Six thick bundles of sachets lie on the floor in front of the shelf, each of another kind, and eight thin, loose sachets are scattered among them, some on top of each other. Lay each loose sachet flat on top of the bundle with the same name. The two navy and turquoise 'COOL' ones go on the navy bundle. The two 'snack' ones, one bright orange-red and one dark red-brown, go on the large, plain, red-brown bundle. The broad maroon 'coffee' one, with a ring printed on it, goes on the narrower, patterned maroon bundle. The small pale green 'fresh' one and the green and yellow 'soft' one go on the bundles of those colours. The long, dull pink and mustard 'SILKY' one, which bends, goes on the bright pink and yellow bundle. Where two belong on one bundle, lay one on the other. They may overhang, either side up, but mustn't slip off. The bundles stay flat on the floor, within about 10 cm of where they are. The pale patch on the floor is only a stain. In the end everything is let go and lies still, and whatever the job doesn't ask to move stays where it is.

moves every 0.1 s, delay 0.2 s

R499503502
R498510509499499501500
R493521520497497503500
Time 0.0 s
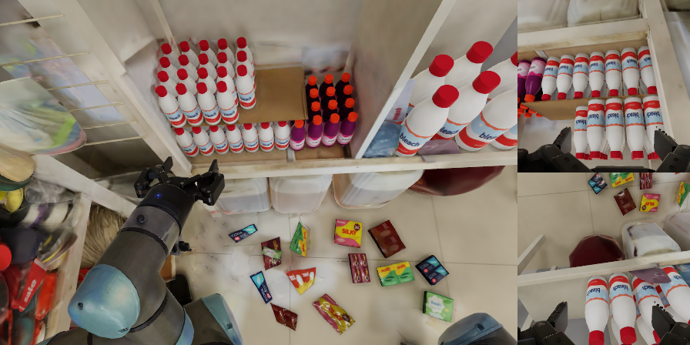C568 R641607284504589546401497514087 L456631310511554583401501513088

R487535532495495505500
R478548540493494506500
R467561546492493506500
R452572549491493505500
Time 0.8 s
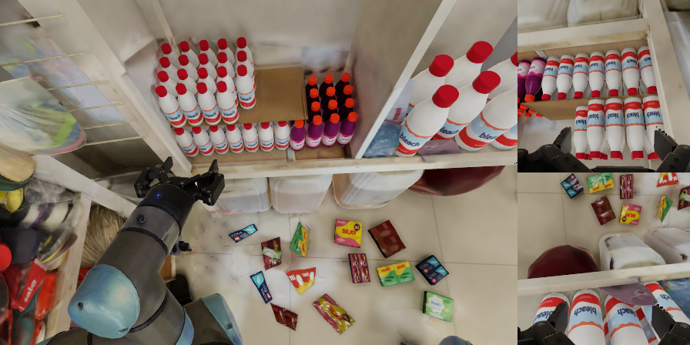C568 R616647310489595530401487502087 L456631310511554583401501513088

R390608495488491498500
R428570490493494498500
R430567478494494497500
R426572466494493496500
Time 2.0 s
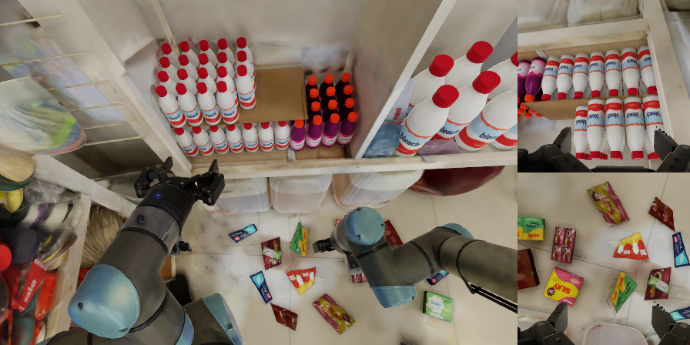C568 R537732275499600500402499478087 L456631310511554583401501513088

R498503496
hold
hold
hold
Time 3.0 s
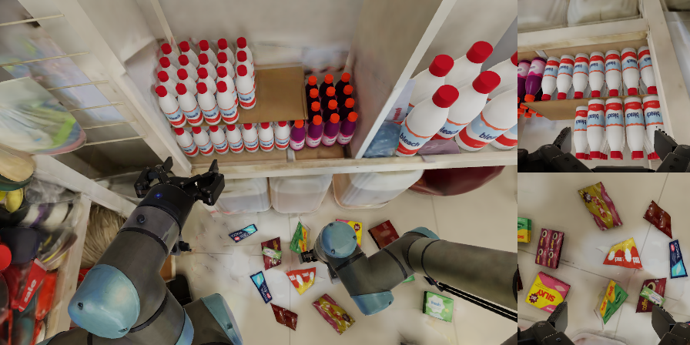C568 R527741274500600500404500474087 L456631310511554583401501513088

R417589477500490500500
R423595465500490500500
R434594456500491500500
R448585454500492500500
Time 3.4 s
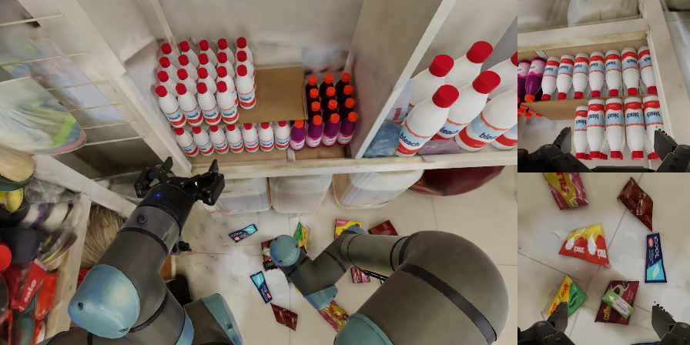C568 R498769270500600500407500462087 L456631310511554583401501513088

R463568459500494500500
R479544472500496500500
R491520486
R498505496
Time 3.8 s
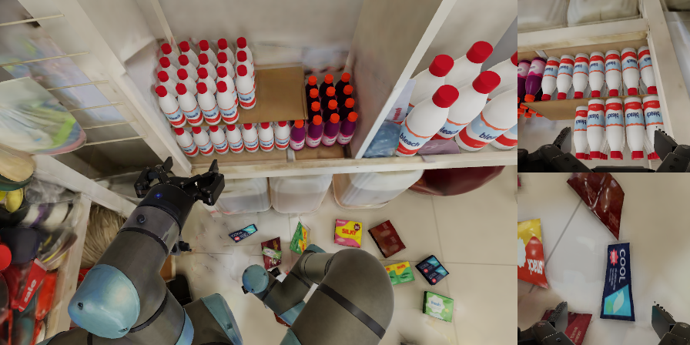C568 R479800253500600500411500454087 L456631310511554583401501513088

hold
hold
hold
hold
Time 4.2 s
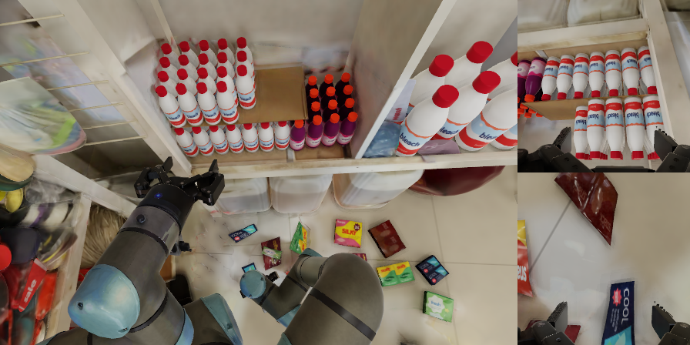C568 R478801252500600500412500453087 L456631310511554583401501513088

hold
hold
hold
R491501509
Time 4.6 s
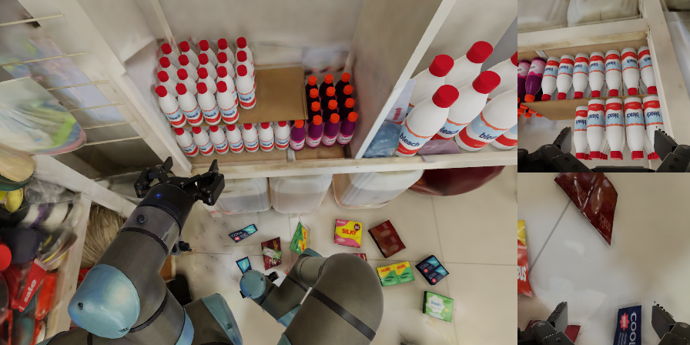C568 R478801252500600500412500453087 L456631310511554583401501513088

R470502529500503500500
R452501546500505500500
R457499545500505500500
R480498526
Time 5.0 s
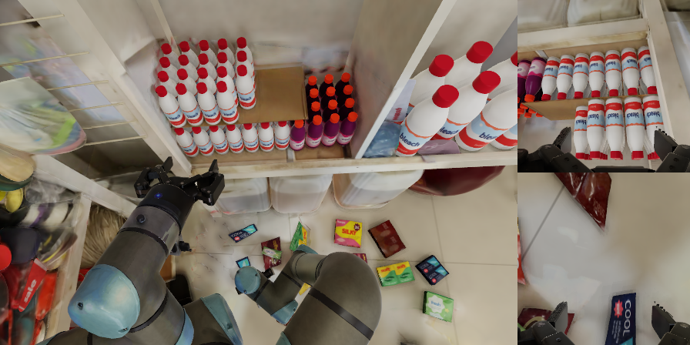C568 R469801260500600500411500455087 L456631310511554583401501513088

R497499509
R503500503
R502500504
R502500504
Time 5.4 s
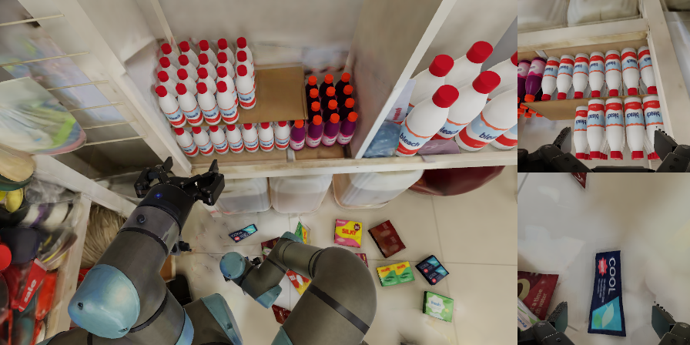C568 R463801266500600500410500457087 L456631310511554583401501513088

R501500503
hold
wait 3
R500505500500500500475
R500510499500500500475
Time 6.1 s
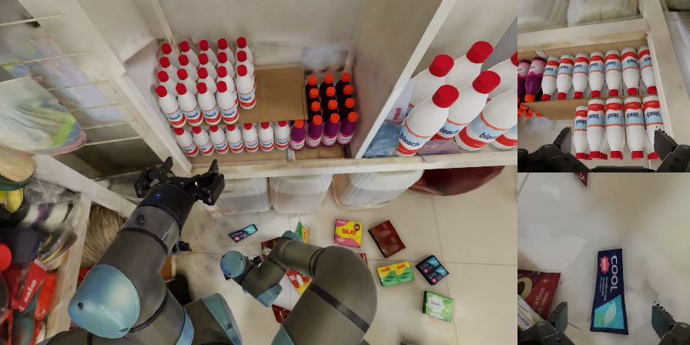C568 R463801267500600500410500457087 L456631310511554583401501513088

R500514499500499500476
R499514499500499500493
R499514499
R499514499
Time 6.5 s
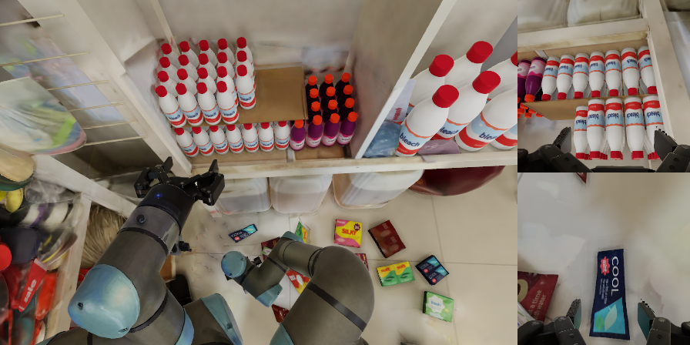C568 R464805266500600500410500456062 L456631310511554583401501513088

R499511499
R499509499
R499507499
R500506499
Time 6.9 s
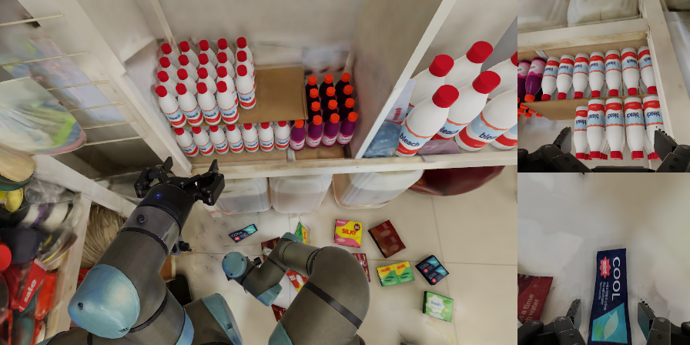C568 R463809267500600500410500456062 L456631310511554583401501513088

R499504499
R500503499
R499503499
R500502498
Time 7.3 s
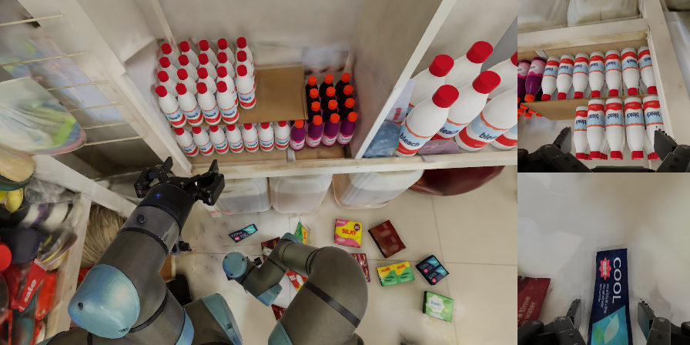C568 R463811267500600500410500456062 L456631310511554583401501513088

R499501499500499500464
R500501499500499500464
R500501499500499500467
R500501498500500500483
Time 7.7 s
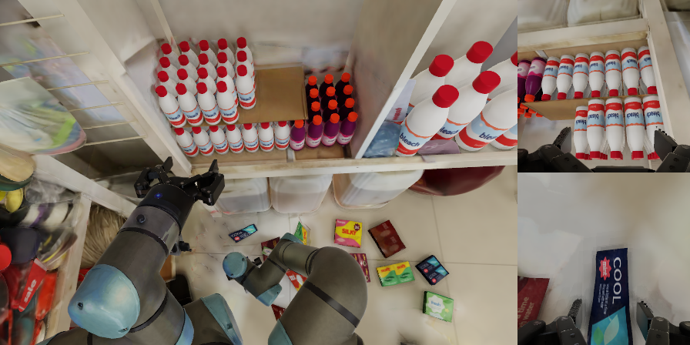C568 R463811267500600500410500456043 L456631310511554583401501513088

R500500498500500500488
R500499498500500500489
R500492499500500500490
R500486499500500500490
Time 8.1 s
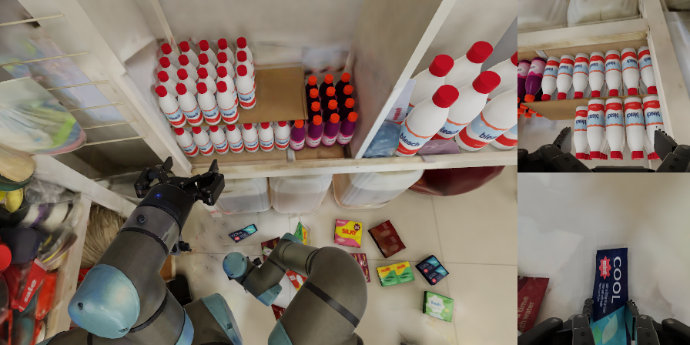C568 R463811267500600500410500456037 L456631310511554583401501513088

R499466500
R498452500
R505441501
R513442501
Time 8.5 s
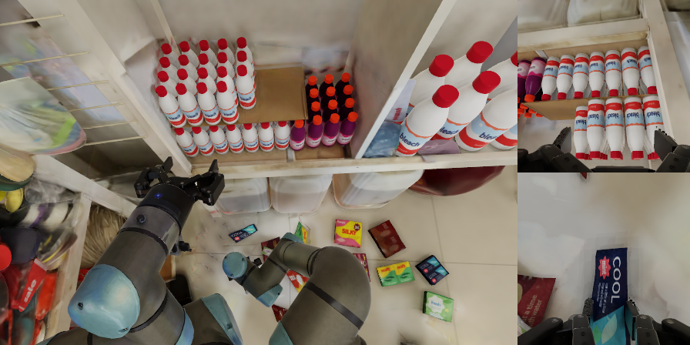C568 R464802266500600500410500456037 L456631310511554583401501513088

R512462501
R505482503
R499498503
R500499502
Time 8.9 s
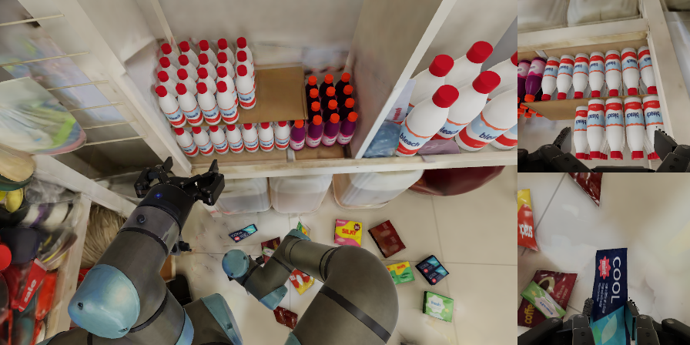C568 R467788266500600500410500456037 L456631310511554583401501513088

R500499502
R499499502
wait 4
R504500504
R514503514500503500490
R530507529500508500490
R548511543500513500490
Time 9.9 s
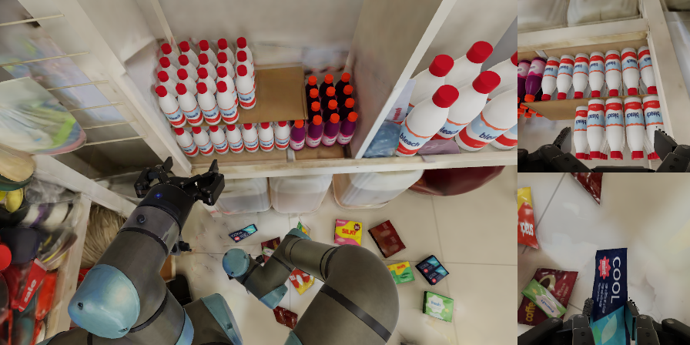C568 R469788268500600500410500457037 L456631310511554583401501513088

R567515552500516500490
R585517557499519500490
R600518558499522500490
R613518555499525500490
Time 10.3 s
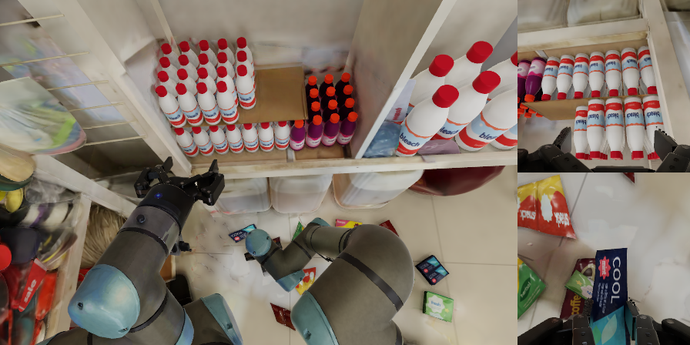C568 R491792286500600500403500474037 L456631310511554583401501513088

R624517548500527500490
R632515537500529500490
R637513523500531500490
R638510509500532500490
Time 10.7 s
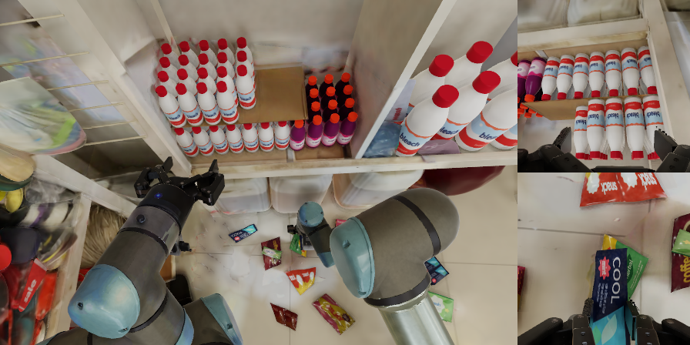C568 R534797304500600500400500507037 L456631310511554583401501513088

R635506495499533500490
R628503481499533500490
R618499470499532500490
R607496460500531500490
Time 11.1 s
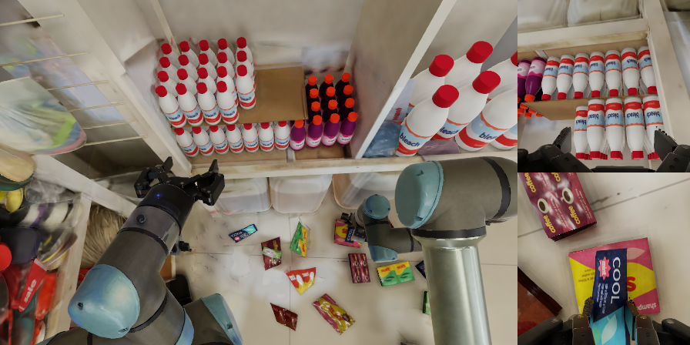C568 R583799305500600500412500547037 L456631310511554583401501513088

R595493454500530500490
R582491450500529500490
R569489449499527500490
R557487451499525500490
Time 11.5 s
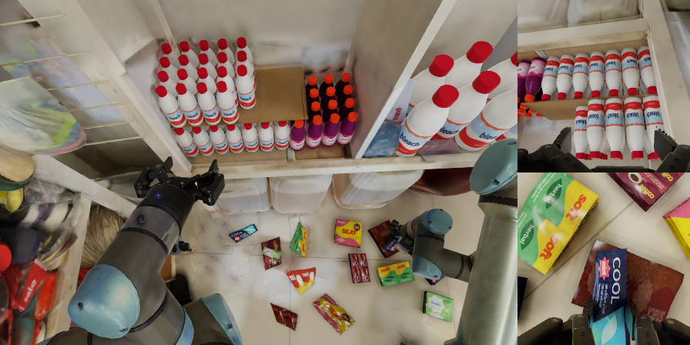C568 R620797289500600501436500577037 L456631310511554583401501513088

R545487454499522500490
R535488460500519500490
R525490467500515500490
R517493476500511500490
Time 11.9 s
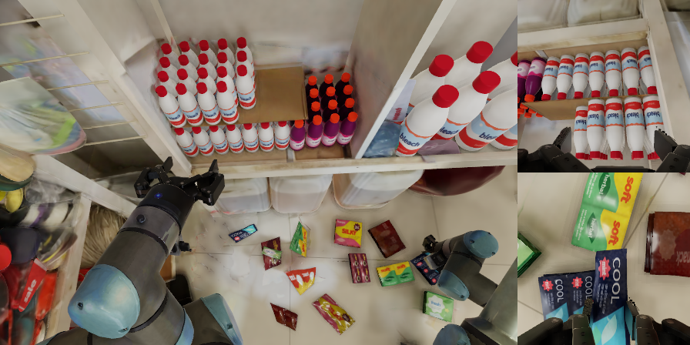C568 R637792275500600500458500591037 L456631310511554583401501513088

R509496485500507500490
R503499493500503500490
R499500497
R498500499
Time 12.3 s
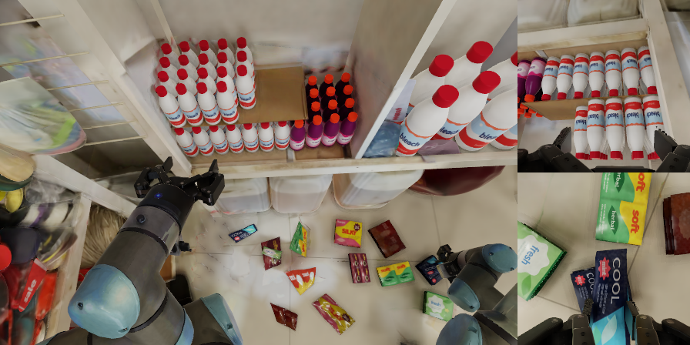C568 R643790267500600500470500596037 L456631310511554583401501513088

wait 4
R499506499
R500511499
R501515499
R502514500
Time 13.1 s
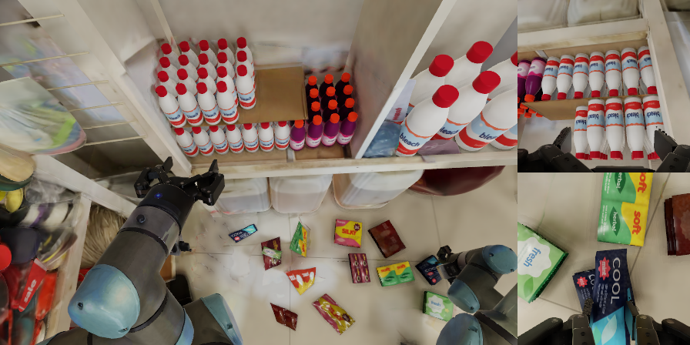C568 R643791266500600500470500596037 L456631310511554583401501513088

R502514499
R502514499
R502514499
R503514499
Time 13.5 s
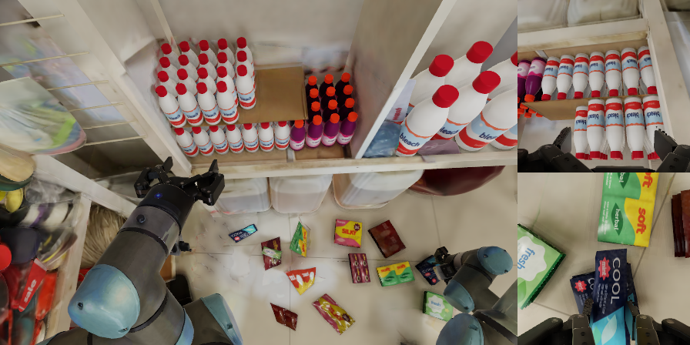C568 R642797266500600500470500595037 L456631310511554583401501513088

R503511500
R502509500
R501505501500500500520
R501504500500500500520
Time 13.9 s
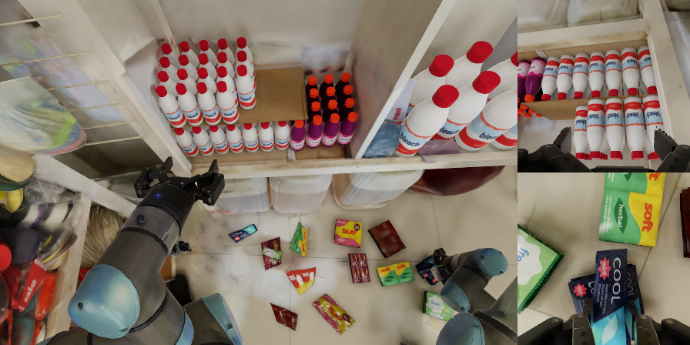C568 R643801265500600500470500595036 L456631310511554583401501513088

R501501500500500500520
R501499500500500500509
R502480501
R502462501
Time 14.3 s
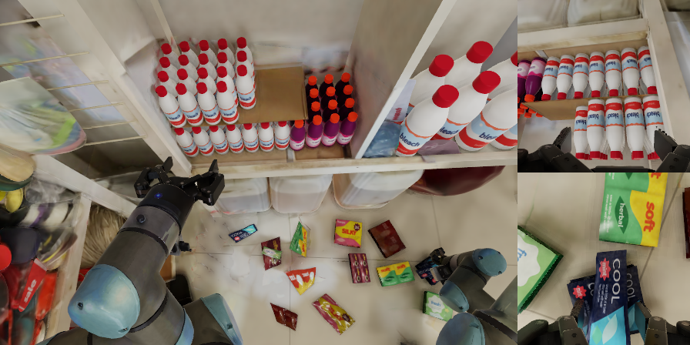C568 R643802265500600500470500595056 L456631310511554583401501513088

R502448501
R502449501
R495449503
R488449504
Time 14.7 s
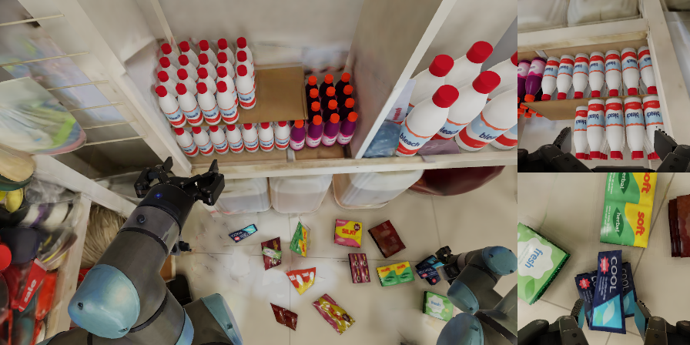C568 R642787265500600500470500595056 L456631310511554583401501513088

R488467504
R495485502
hold
hold
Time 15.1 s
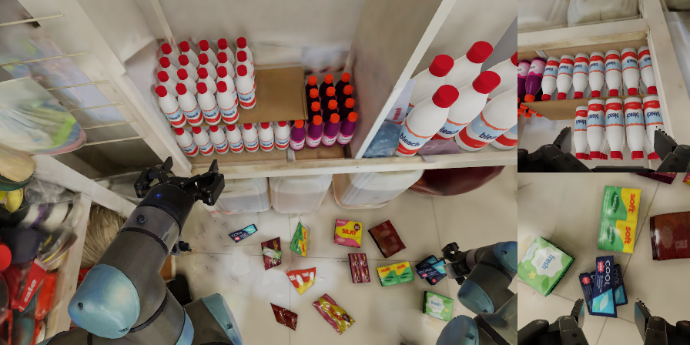C568 R640774266500600500470500596056 L456631310511554583401501513088

R498501503
R492504510
R483509519
R473513529
R462516536500499500500
R450518542
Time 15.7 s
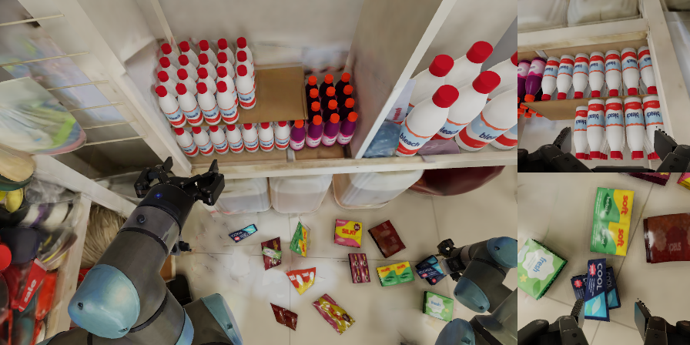C568 R636776270500600500470500595056 L456631310511554583401501513088

R437519544500498500500
R424519544
R412518541500498500500
R401517535500498500500
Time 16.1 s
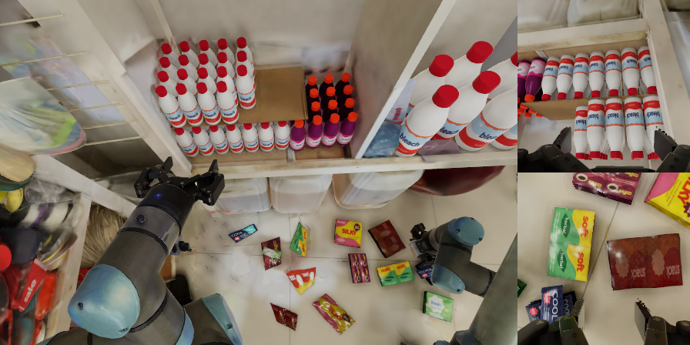C568 R614783287500600500469500595056 L456631310511554583401501513088

R392515526
R387512516500498500500
R386510506
R389507496500498500500
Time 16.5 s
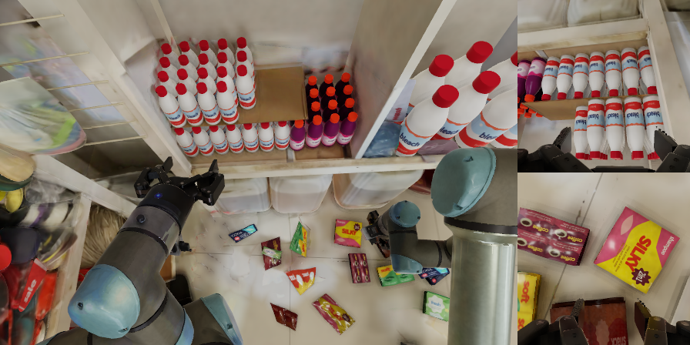C568 R582788297500600500467500594056 L456631310511554583401501513088

R396505486
R407503480500498500500
R423502478
R442501481
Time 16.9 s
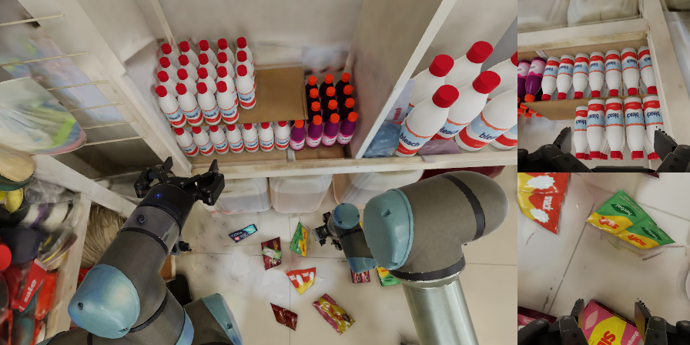C568 R538791295500600500465500594056 L456631310511554583401501513088

R464501487
R484501494
R496501498
hold
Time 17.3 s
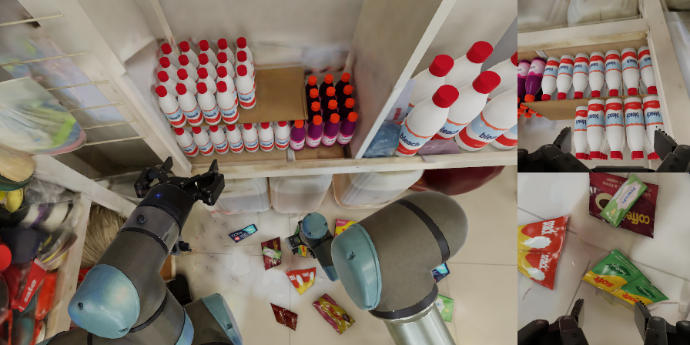C568 R523791290500600500465500594056 L456631310511554583401501513088

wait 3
R495501502
R485505508
R469511515500499500500
R452515521
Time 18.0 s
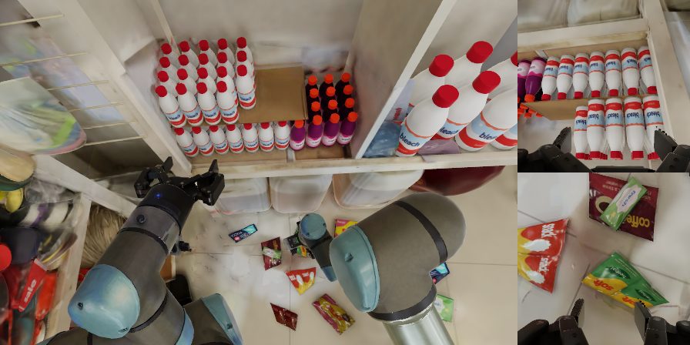C568 R522791290500600500464500593056 L456631310511554583401501513088

R439517523
R429516523500499500500
R423514520
R420511515500498500500
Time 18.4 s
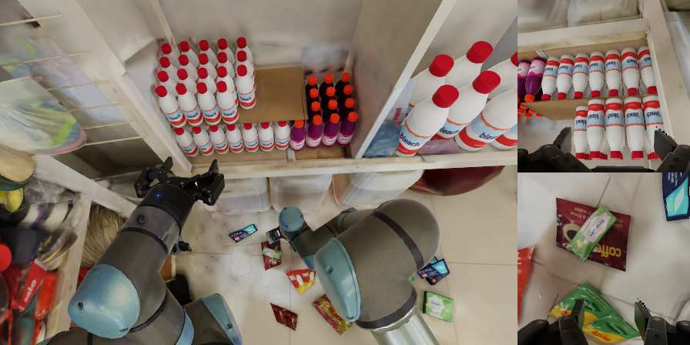C568 R504796298500600500463500593056 L456631310511554583401501513088

R422507509
R428504503
R438501499500499500500
R453500497
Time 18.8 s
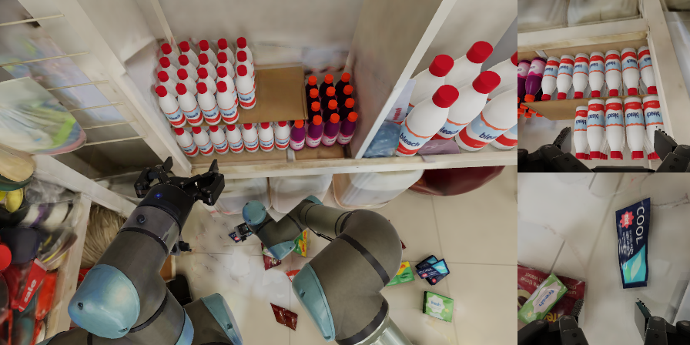C568 R472800304500600500462500592056 L456631310511554583401501513088

R471500497
R488500498
R497500499
hold
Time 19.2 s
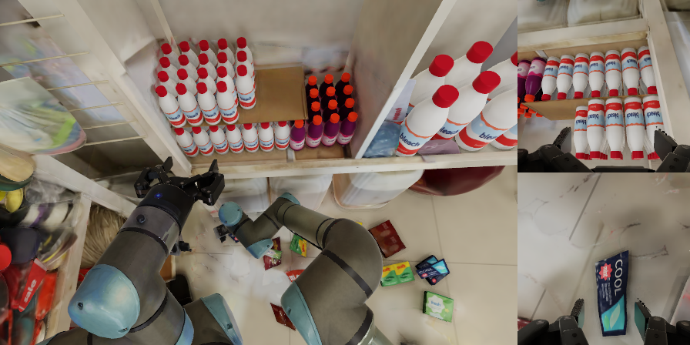C568 R460800303500600500461500592056 L456631310511554583401501513088

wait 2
R498503500500499500505
R495507500500498500505
R494511500
R494512499500498500500
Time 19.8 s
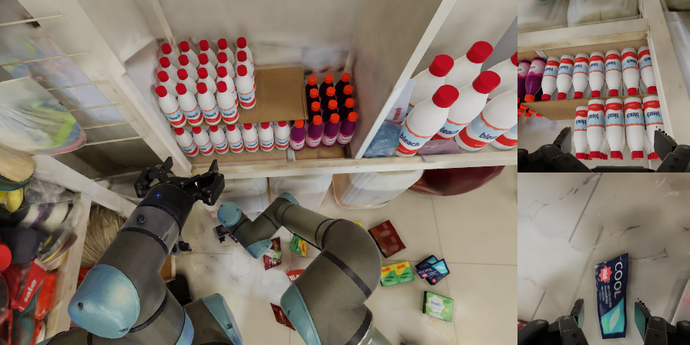C568 R459801303500600500460500592061 L456631310511554583401501513088

R495512499
R495511499500498500500
R496511500
R497511500
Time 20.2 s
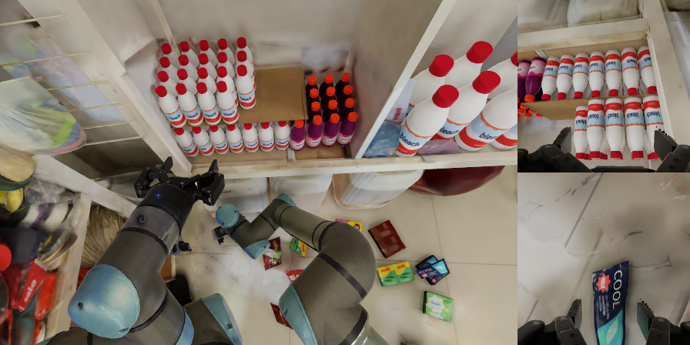C568 R457805303500600500458500591061 L456631310511554583401501513088

R499510500
R500509500
R500507500
R500506500
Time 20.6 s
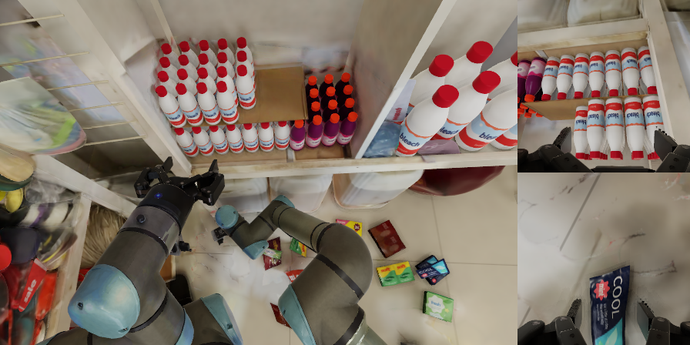C568 R456809303500600500457500590061 L456631310511554583401501513088

R500504500
R500504500
R500502500
R500502499
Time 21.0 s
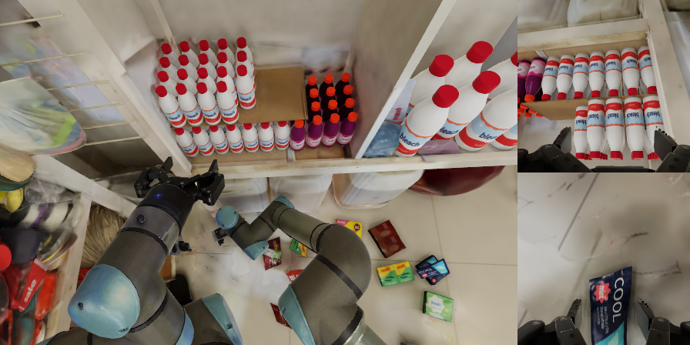C568 R456811303500600500457500590061 L456631310511554583401501513088

R500501500500499500468
R500501500500499500468
R501501500500499500470
R501501500500500500486
